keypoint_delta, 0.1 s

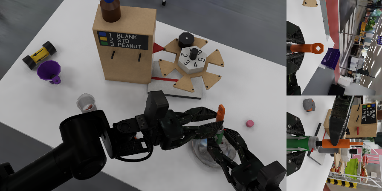R 203 727 236, -40 26 88, 91 -1 42, 32. L 190 652 246, 94 22 27, 32 -24 -92, 18. Camera 826, 0 90 44, 100 0 0

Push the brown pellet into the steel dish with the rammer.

R500500500511500505489500495 L501508498495503512503497487
